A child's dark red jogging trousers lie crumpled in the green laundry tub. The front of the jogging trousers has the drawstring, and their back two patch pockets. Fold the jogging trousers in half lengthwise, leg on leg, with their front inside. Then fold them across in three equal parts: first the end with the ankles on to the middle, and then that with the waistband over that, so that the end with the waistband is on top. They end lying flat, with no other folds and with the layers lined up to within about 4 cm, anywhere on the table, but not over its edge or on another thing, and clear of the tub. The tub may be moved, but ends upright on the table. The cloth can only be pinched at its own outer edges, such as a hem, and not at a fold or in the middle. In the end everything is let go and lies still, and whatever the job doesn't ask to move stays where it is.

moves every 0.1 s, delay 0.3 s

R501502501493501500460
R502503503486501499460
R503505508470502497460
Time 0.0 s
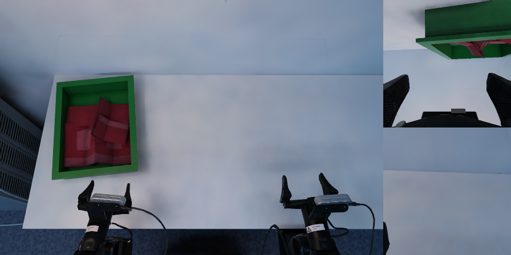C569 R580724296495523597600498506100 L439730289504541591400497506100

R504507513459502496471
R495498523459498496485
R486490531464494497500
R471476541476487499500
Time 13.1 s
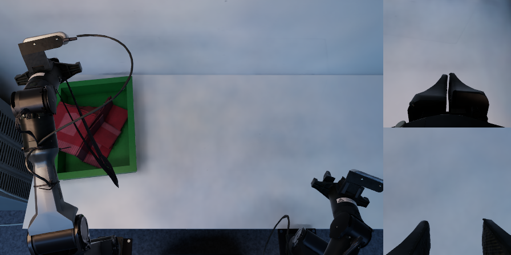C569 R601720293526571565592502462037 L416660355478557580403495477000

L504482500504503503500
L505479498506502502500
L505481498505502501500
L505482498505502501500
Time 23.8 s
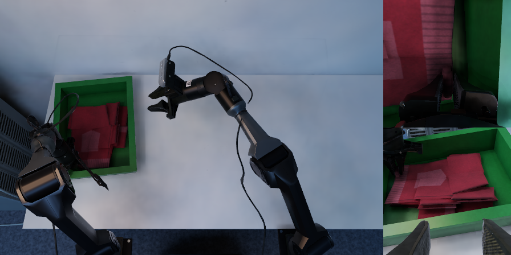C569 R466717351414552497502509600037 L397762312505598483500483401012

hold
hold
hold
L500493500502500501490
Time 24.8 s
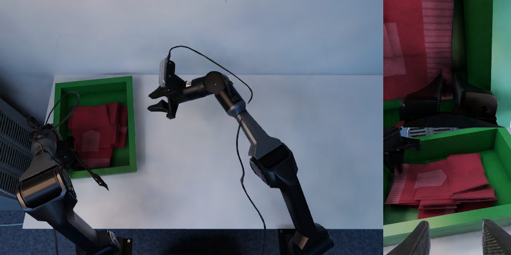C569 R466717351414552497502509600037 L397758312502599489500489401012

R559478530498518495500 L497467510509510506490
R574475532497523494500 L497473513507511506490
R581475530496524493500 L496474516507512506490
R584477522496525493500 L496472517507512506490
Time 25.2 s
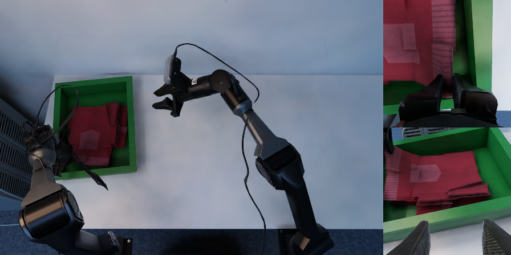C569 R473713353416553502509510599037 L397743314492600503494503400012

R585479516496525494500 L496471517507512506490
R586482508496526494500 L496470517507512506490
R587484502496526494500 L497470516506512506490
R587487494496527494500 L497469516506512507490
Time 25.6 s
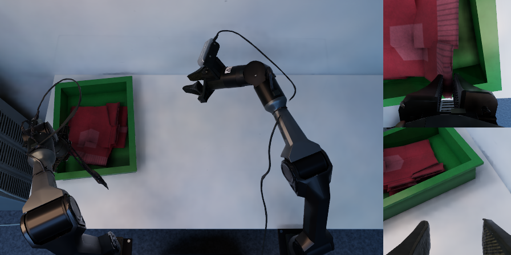C569 R498703361422559522535512593037 L397737318489599510483508402012

R587489489496527495500 L498468515507512507490
R585493481496528495500 L498467515507512507490
R585495476497528496500 L498466514507512507490
R582500468497529496500 L499465514507512508490
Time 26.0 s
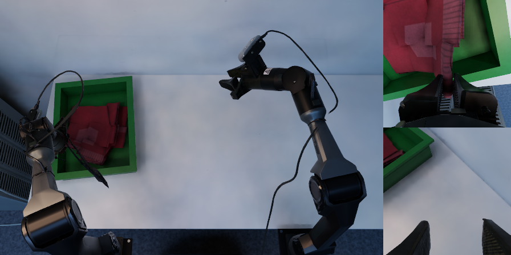C569 R526696360435565540560512579037 L396730323485597518471513405012

R580503463497529496500 L500464514507512508490
R575508456497530496500 L501463514507513509490
R573511452497530496500 L501462513507513509490
R568517447498530496500 L501460512507513509490
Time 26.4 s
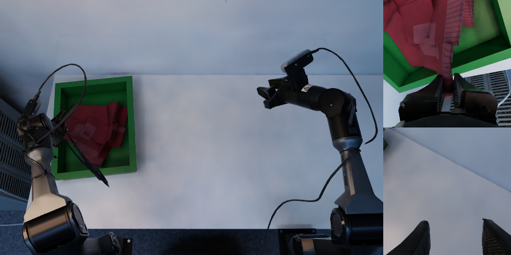C569 R553693350453569555582511556037 L396722328482595526459516410012

R564521444498531496500 L501459511508513509490
R558527441499531496500 L502458510508513510490
R554531439499532496500 L502458510508513510490
R548537437499532496500 L503457509508513510490
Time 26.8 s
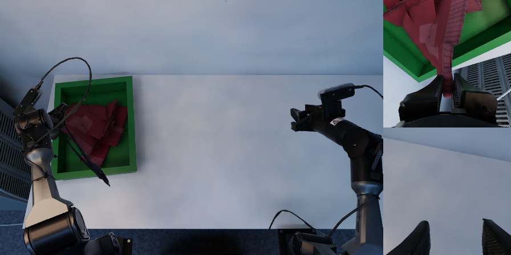C569 R576696333476571566596508527037 L397713332478591534446518418012

R544540437500532496500 L504456508508513511490
R537541442500530496500 L507451511509514512490
R532540448500527497500 L509448514510515513490
R523529464501520498500 L515438522512520516490
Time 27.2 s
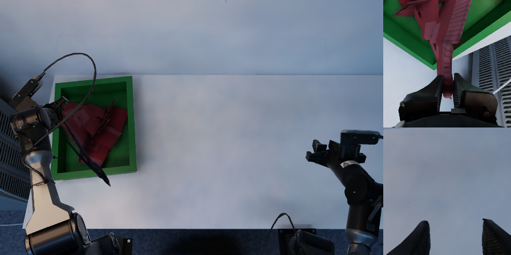C569 R592707311502572569600505492037 L398703335475587543434517427012

R516519477500513498500 L521431528514524519490
R509508490500507498500 L528422532516527522490
R506503497500503498500 L533419534517528523490
R506501499 L537417532519528524490
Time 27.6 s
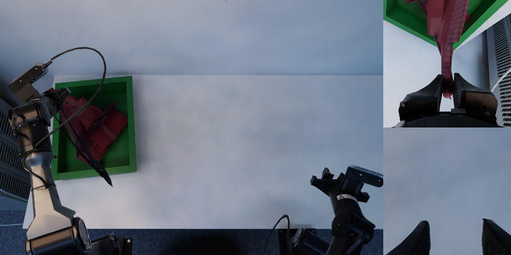C569 R600719295523571566594502465037 L402689341474579555419514442012

R505501499 L539417528519527525490
R504500499 L542417522520525525490
R503501500 L545416517521524525490
L552426512519522524490
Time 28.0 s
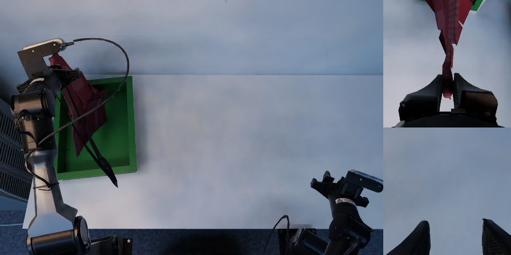C569 R601720293526570566593501462037 L414666352478563575404500472012

L559436510516520524490
L568453508512517522490
L574466505509514520490
L577473498508512518490
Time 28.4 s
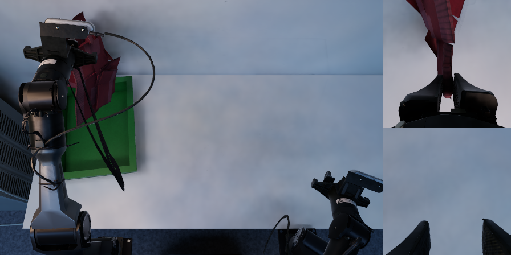C569 R602720293527570566592500462037 L431644359488543589403477499012

L577474492509510516490
L571472485510508512490
L566470480511506509490
L547474480510504506490
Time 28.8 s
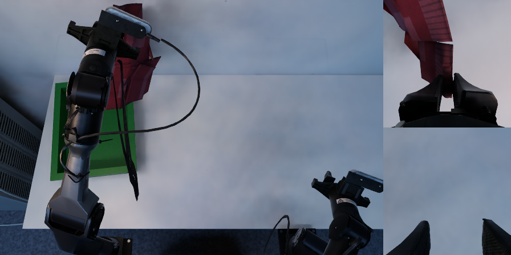C569 R602720293527570566592500462037 L458636362498534594412454514012

L531478482508502503490
L512483489506500501490
L500485493504499499490
L494487496503498498490
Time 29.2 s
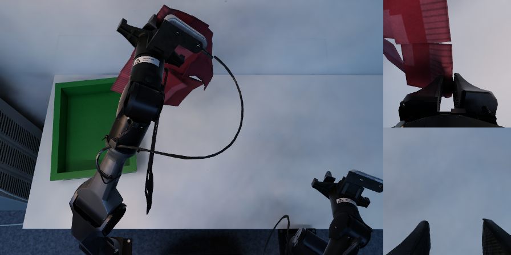C569 R602720293527570566592500462037 L482632358503527596420442519012

L493488496503499498490
L494489496503499498490
L495489496503499499490
L495488496503499498490
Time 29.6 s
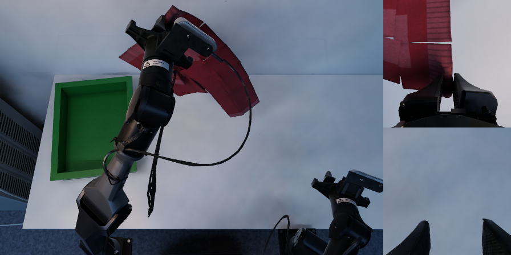C569 R602720293527570566592500462037 L485630356503525597421441518012

L496489496503500498490
L497494498
L499498499
hold
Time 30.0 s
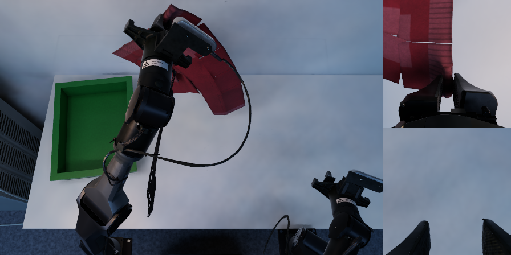C569 R602720293527570566592500462037 L484629356502524597421441516012

hold
hold
hold
L502507500497502499490
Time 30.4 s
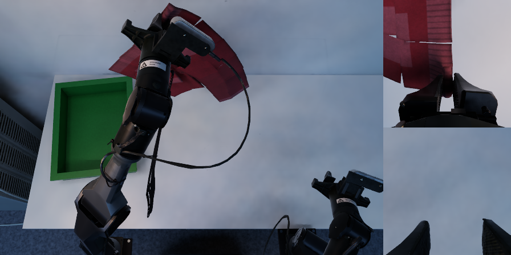C569 R602720293527570566592500462037 L484628355503523597420442516012

L505515499494503498490
L512534497486507496490
L518550495480510494490
L521562489475512491490
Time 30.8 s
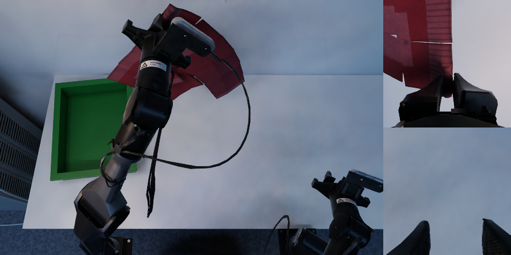C569 R602720293527570566592500462037 L484629355504524597420442517012

L522568483472512489490
L522568480473511488490
L521568480476511489490
L520570483483511492490
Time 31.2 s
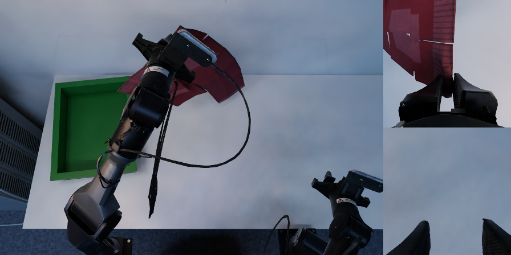C569 R602720293527570566592500462037 L489645352515544588420453537012

L519572486489511494490
L521571485493511497490
L521569484495511498490
L530565479495513500490
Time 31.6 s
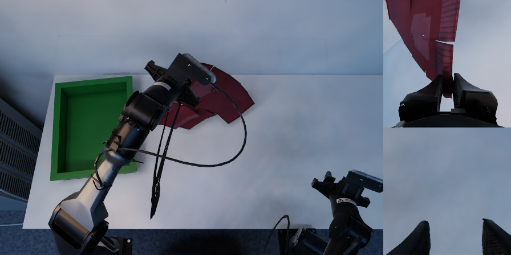C569 R602720293527570566592500462037 L495669346530563572421474556012

L539562473494516501490
L547559466493519503490
L550562462491519505490
L548565457491519507490
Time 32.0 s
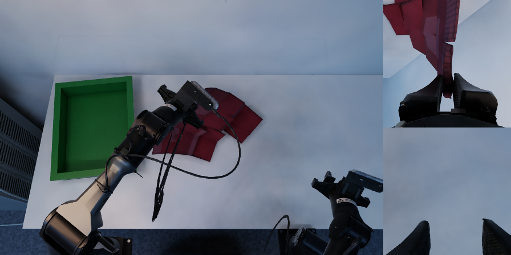C569 R602720293527570566592500462037 L501692340538567563428479566012

L545567453490519507490
L545561451492518508490
L546555450493518509490
L549546449495516511490
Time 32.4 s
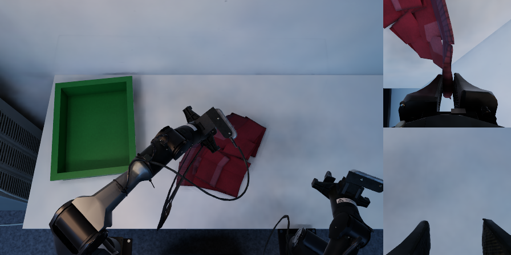C569 R602720293527570566592500462037 L516711328547574549444482581012

L550541448497515512490
L547539453499512512490
L542540456500509513490
L533543464500506512490
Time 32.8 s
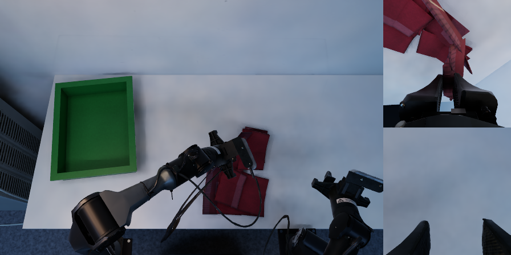C569 R602720293527570566592500462037 L532727312548581534463483591012

L525545470500503511490
L514540478499501510490
L506538483498500510490
L497536487497500510490
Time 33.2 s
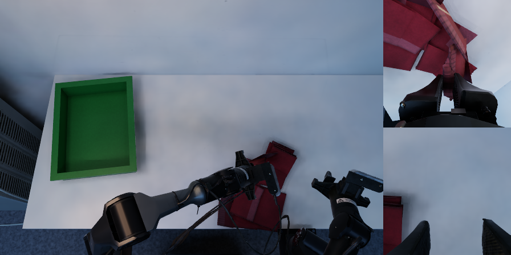C569 R602720293527570566592500462037 L548736299545584532475478594012

L492530489496500509490
L491524490496500509490
L491521490497500508490
L492520490497500507490
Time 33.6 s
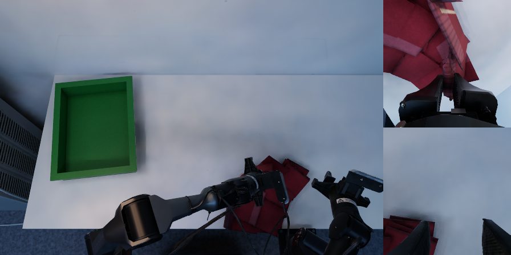C569 R602720293527570566592500462037 L553741297543584533476475594012

L493518490497500506490
L494514492497500505490
L495508496498500503490
L498503500
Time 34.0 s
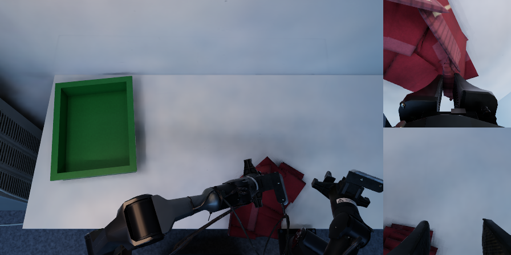C569 R602720293527570566592500462037 L552744295540586532477476594012

L499500502
L500499502
L500499502
L500499502
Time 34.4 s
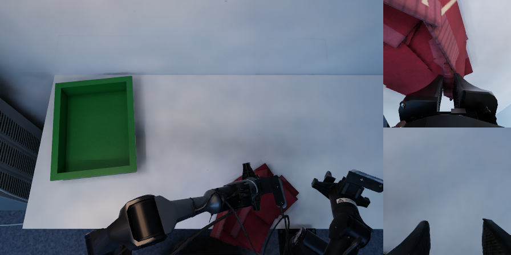C569 R602720293527570566592500462037 L551747293537588530478477595012

L500499502
L500499502
hold
hold
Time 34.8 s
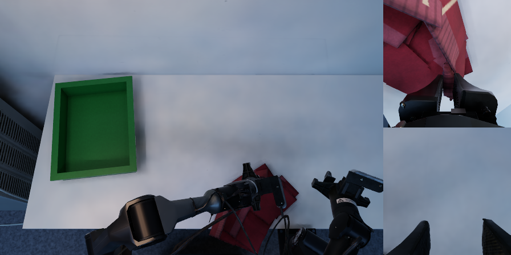C569 R602720293527570566592500462037 L551747293537588530479477595012

R493494503500494499500
R486488507499488497500
R469474513499474492500
R455462517499463488500
R444453514500454484500
R439450509501450482500
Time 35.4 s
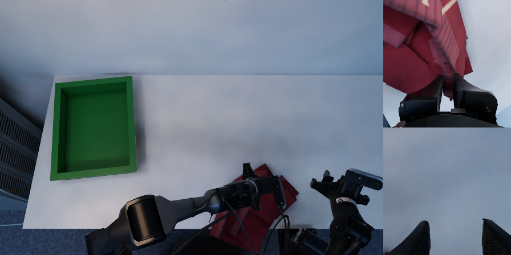C569 R599718294523570568595498469037 L551747293537588530479477595012

R435451500502448481500
R434452493504448481500
R436459482506448481500
R440465475507448482500
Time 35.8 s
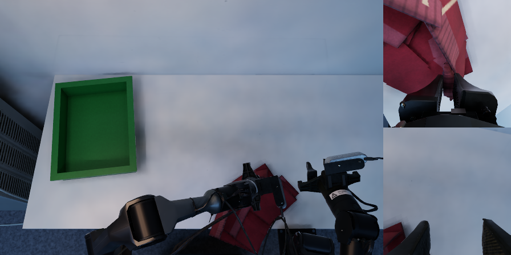C569 R582703300497567574596482520037 L551747293537588530479477595012

R444472466509448483500
R447475460510448484500
R452478455511449486500
R460479454512452488500
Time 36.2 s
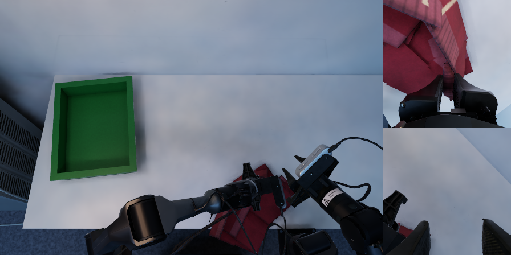C569 R561689295465565568562462569037 L551747293537588530479477595012

R474483463511464491500
R483487472509474493500
R493493485505486496500
R499496495502495498500
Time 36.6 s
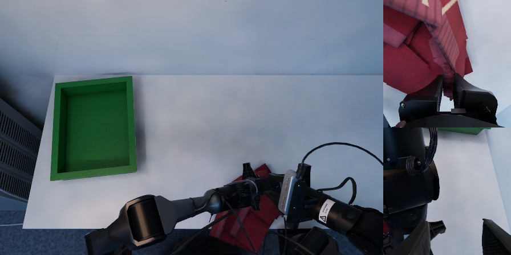C569 R544681282440564548509447584037 L551747293537588530479477595012

R502498499
R502498499
R501498498
R501498498
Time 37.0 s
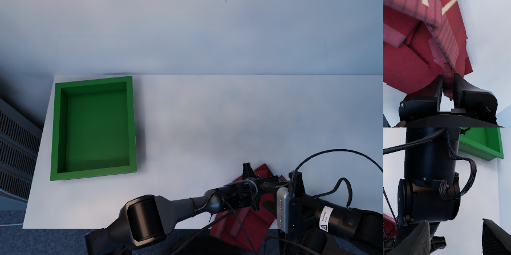C569 R541679278435564541493441580037 L551747293537588530479477595012

R501498498
R500498499
R500499499
hold
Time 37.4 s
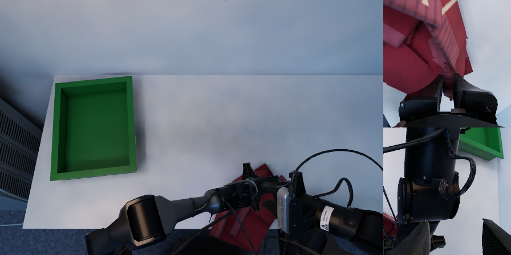C569 R541679278435564541492441580037 L551747293537588530479477595012

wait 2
R501502502496505502500 L499499501
R503504504492510504500 L498498503
R506508508483521509500 L495496506499499499490
R509511512476530513500 L492494509498498498490
